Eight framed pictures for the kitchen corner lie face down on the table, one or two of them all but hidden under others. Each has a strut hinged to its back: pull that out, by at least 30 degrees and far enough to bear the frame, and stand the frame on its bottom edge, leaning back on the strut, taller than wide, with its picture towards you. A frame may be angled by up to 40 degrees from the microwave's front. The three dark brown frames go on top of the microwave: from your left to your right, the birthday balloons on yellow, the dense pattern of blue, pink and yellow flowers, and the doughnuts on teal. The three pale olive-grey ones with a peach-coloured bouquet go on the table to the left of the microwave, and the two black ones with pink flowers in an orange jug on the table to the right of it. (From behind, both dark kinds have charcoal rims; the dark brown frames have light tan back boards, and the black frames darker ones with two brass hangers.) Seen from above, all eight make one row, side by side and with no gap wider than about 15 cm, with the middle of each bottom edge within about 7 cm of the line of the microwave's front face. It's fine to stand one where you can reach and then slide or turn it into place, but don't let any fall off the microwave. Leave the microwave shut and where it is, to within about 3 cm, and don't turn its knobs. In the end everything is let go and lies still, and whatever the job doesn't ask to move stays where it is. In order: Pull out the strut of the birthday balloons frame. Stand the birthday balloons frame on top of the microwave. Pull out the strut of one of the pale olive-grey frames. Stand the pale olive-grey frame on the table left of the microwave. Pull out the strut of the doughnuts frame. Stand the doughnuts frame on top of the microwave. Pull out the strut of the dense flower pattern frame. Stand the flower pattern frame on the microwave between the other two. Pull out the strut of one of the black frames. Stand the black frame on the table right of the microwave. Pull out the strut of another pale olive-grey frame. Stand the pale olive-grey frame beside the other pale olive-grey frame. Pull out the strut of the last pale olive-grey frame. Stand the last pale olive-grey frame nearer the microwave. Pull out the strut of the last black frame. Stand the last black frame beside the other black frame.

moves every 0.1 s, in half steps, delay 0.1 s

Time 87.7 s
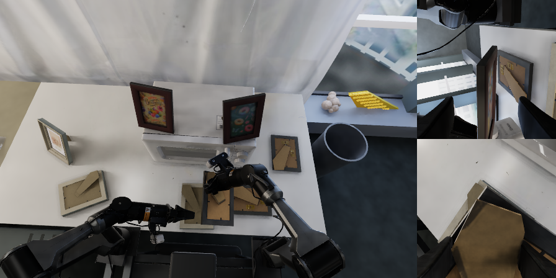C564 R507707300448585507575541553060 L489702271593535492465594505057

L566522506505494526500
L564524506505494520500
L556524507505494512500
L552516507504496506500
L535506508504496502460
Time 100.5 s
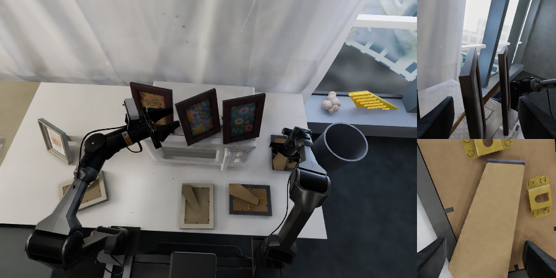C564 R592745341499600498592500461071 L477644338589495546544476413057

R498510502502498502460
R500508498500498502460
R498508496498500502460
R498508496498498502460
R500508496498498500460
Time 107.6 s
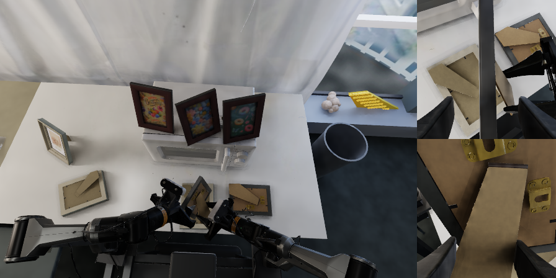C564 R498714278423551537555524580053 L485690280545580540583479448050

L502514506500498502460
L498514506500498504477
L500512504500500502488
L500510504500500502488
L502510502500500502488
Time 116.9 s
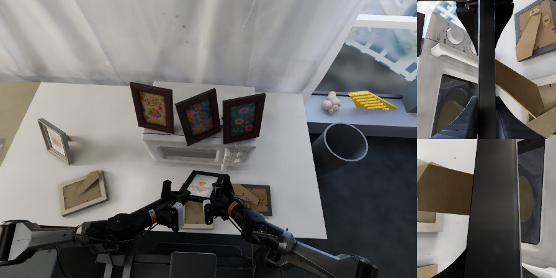C564 R510697299458566562498431572013 L486688288573547550503570429012

hold
L500498500500502500540
L500498500500502500540
L498498500500500500531
R484486497502496506490 L494502506496494500511
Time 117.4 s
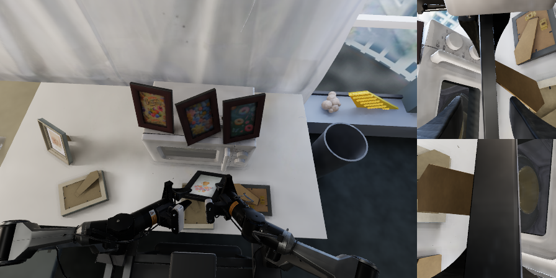C564 R513699299463568563498432573013 L487687287575546548500572431046

R480484497502496508490 L492504506496492500500
R482484497502496508490 L492504508496494500500
R484484499502496508490 L492504506498494502500
R488486501502498506490 L475488487
R494490500 L454472473
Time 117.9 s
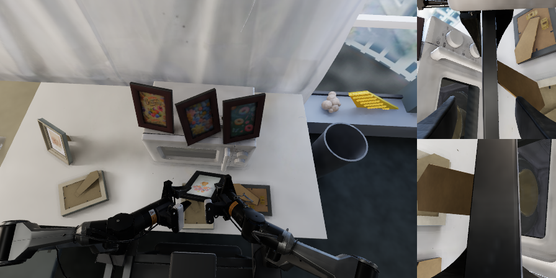C564 R512699299461567563498431573013 L486687287574547549502571429052

R498496500 L437482486486482501500
L428504508472464502500
L424534536458440502506
L423552551450426501506
R516504495492512506490 L419558557448416497505
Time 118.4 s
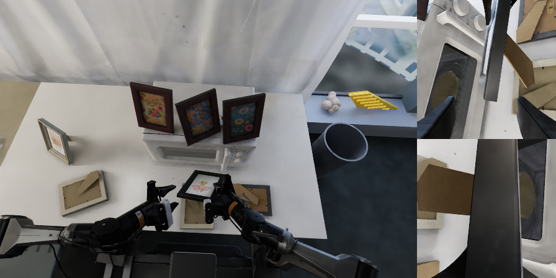C564 R511698299460567563499431572013 L475686287564553555514562423055

R531508490485524513490 L417558555450412493500
R559518481471546526490 L417558549452410493500
R584530471460562532490 L416556545455410493500
R606546466452578535490 L418552539459408490500
R616556465450584533490 L418548535461408488500
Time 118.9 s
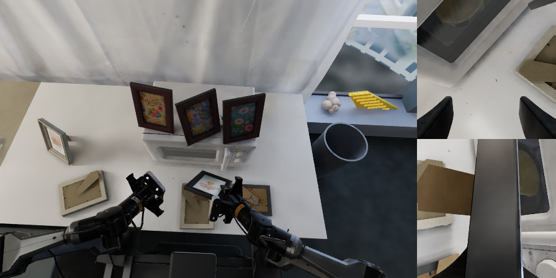C564 R519699296464569563528443578013 L455697298526573563570530435059

R629560473455594527490 L418544531465406486505
R635562478461598520490 L417542527467406486505
R642556490473602514490 L419538525471404484500
R646550496480604505490 L419534523473404484500
R647536506488606499490 L421532521477404483500
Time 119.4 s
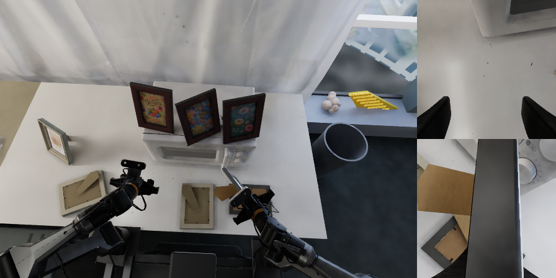C564 R543708291491580559581471551013 L438705304495586551599511491064

R645522514494606492490 L421530519479404483500
R640506522499604488490 L421528517483404481505
R634498526501604484490 L423526516485402481505
R622490539505604486490 L423524516487402481500
R617486549507604486490 L421522517489402481500
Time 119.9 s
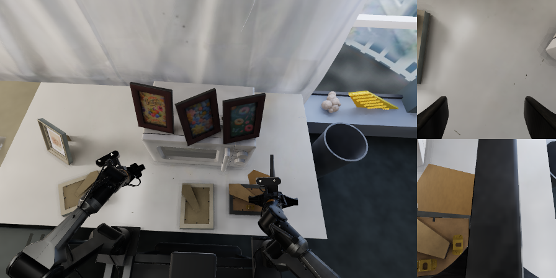C564 R569710294534580549594470483013 L422710309479593529582500557068

R616500563509604489490 L419522517491402480500
R614512574512604493490 L419522515491402480500
R609538576514596497490 L417522513493402480500
R601554576516588499490 L417524513495402478500
R577562558514566499490 L412524511497402478500
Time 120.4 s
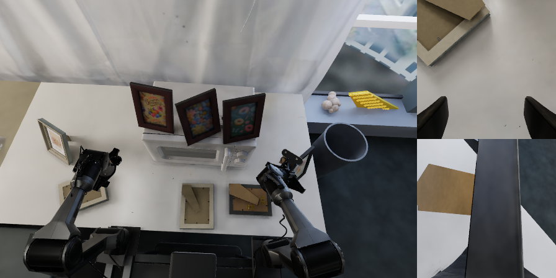C564 R588714311562576519558472424013 L405713313479597510524496597068

R556560537512548499490 L410524509499402478500
R535538512506526498490 L410526507499402478500
R522516497500514496490 L408528505501402478500
R515502489496506496490 L412530503501406478500
R513498487494504494490 L416530501503412478500
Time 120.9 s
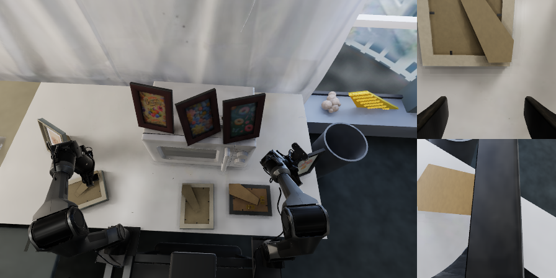C564 R595723319564577510538480409013 L386717316491600499453497588068

R513498485494504494490 L432532500501428482500
R513500485494504494490 L448534501501444484500
R511500485494504496490 L472526502501468490500
R509500485494504496490 L486516503502484496500
R505500490 L496508502
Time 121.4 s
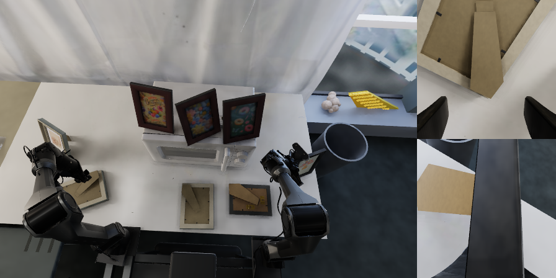C564 R596723318565576508536479409013 L374722315503600498420503560068

R502500494 L498508502
L498508502
L498508502
L500506500
hold
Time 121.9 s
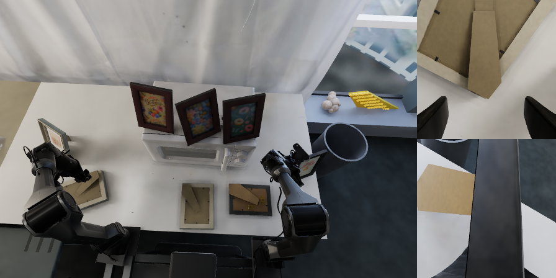C564 R596723317566575506535477409013 L374722316503600499419503559068

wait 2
R498508502500498502490
R498518506500496504490
R498522506
R498524506
R498524502
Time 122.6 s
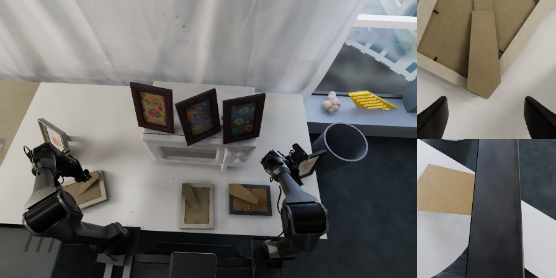C564 R596725318565576507536477410013 L374723316503600499419503559068

R498524500
R500518500
R500512500
R498508502502500502540
R498506500502502502540
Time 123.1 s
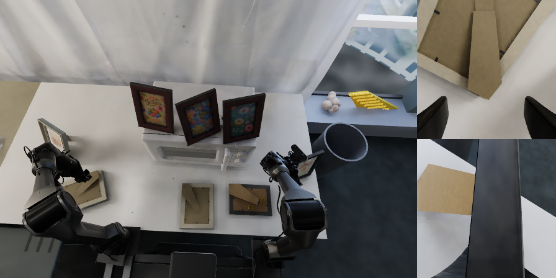C564 R596727318565576507537477410017 L374723316503600499419503559068

R498506500502502502536
R498506500502500504517
R498506500
R498506498
hold
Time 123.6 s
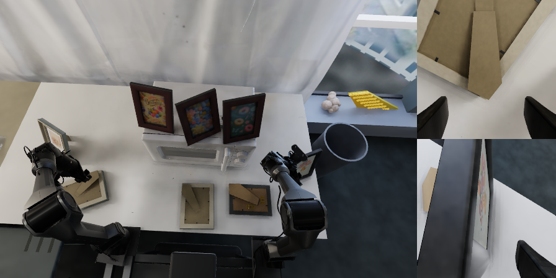C564 R596728318564576508537478410058 L374723316503600499419503559068

hold
hold
hold
R484480497
R468460496
R459448492
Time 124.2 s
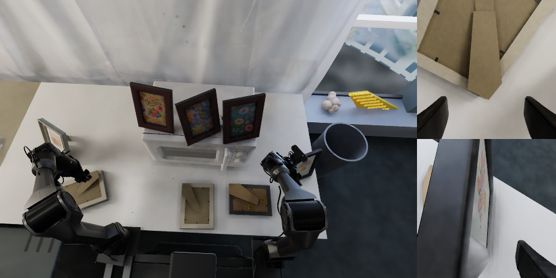C564 R595727318564577508537478410058 L374723316503600499419503559068

R456444497
R472460498
R484476499
R494488500
R496490502
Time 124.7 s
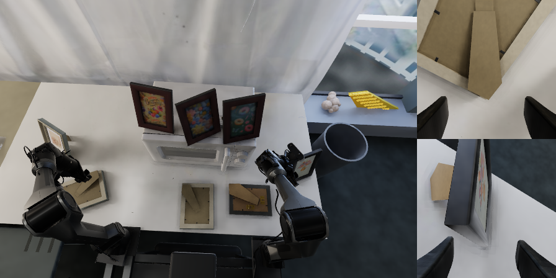C564 R590721317564577507537478410058 L374723316503600499419503559068

R496490504
R496490504
R496492502
R498494502
hold
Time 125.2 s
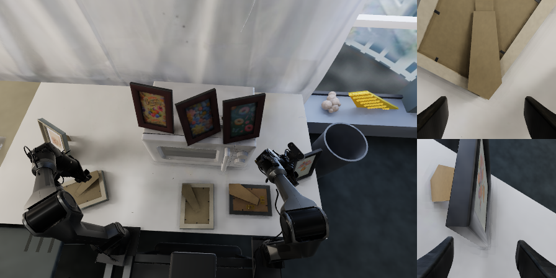C564 R590720317564577507537478410058 L374723316503600499419503559068

hold
hold
hold
L502524504500500498500
L505550510502502498500
L509572512502502496495
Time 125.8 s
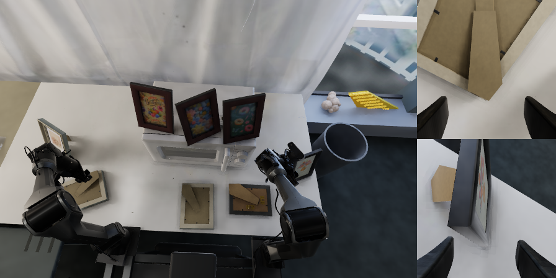C564 R589720317564577507537478410058 L374723316503600499419503559068

L511582513504502496495
L509570514
L507556512
L505540510
L506534508
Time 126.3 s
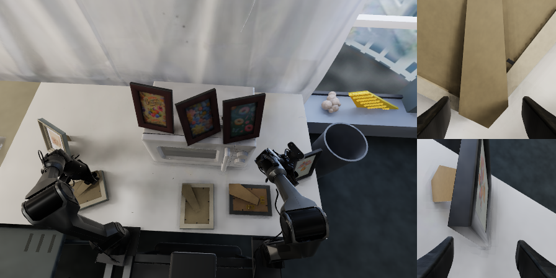C564 R589720317564577507537478410058 L375739318505600500418504558064

L506530506
L504530506
L504520506502504500460
L506518504500504500460
L504516504500506502460
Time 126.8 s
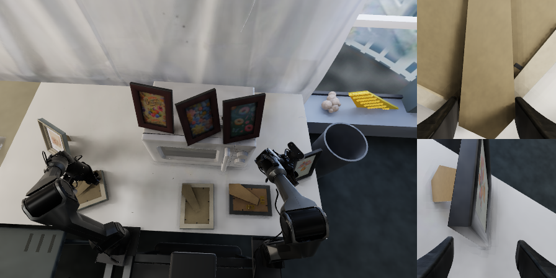C564 R589720317564577507537478410058 L376742318506600500418505557049

L502516504500506502460
L502516504500506502460
L502516504500506502460
L502516504
L502516504
L502516504
L502516504
L502516504
L502516504
L502516504
L502516504
L502516504
L502516504
L502516504
L502516504
L502516504
L504494504
L504470504
L535450514506514502490
L562430524514524503490
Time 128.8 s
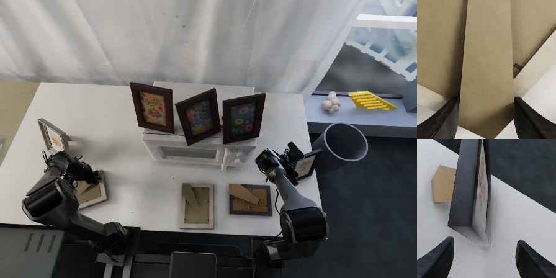C564 R589720317564577507537478410058 L377741318506600501419504558048

L604428532524536505490
L636438532530544502490
L654450523536548500490
L655456519542548500490
L655456507546550499490
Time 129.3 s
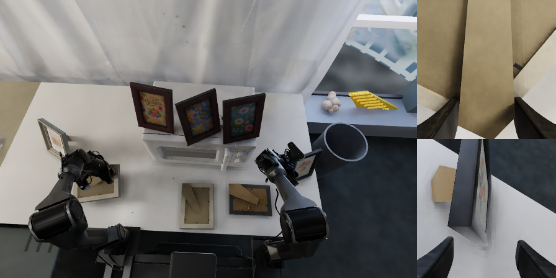C564 R589720317564577507537478410058 L397731322507599513433495574048

L654456497548550499490
R477500485493492512500 L651456479552552497490
R452498471483482523500 L650456467554554495490
R415492451476462541500 L645456452556558491490
R388490438473446554500 L639456442557560489490
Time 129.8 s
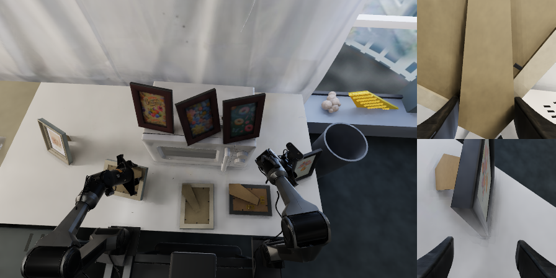C564 R585718315557582508544478413058 L432724316521589540465468588048

R376482429479430559500 L630454428559564487490
R371478425483422559500 L622454421563568486490
R375472423495414554500 L608456420566570490490
R381470425503410550500 L594458422566570492490
R389472422511410547500 L580462433568570502490
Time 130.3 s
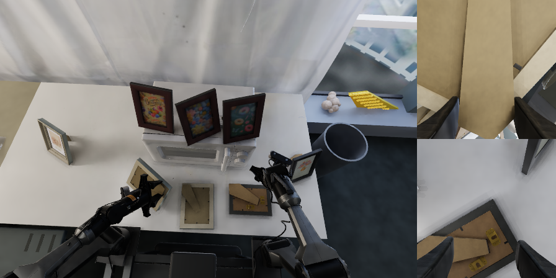C564 R563712303518597516582494442058 L456720300549570552498441581048

R393476422517410545500 L573464442569568508490
R391480424523410547500 L566472456573566518490
R392482428527414547500 L562476466576564526490
R386476440533420552500 L561484476578558534490
R383470449539424556500 L559494479578554540490
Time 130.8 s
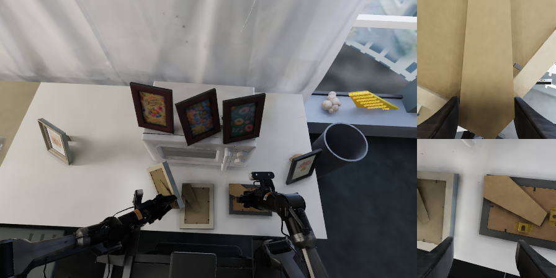C564 R539706285466591524594532510058 L471717285570553548539416537048

R388460468543438558500 L555500485579548542490
R395450482544450560500 L557500489578546540490
R416454501537468550500 L559498489580546539490
R437462512530484538500 L559498487578544538490
R465480516517496521500 L551498487570538532490
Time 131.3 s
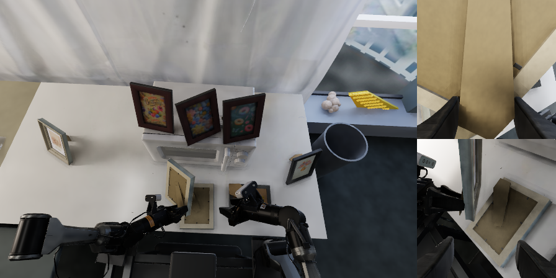C564 R517697279426563524563554556058 L479724281568555548570431479048

R485494513509502510500 L545494489560532527490
R497502510 L538490492545524517490
R500508508 L532488494537520510490
R502508508 L524484497524512503490
R502506508 L520480499516508497490
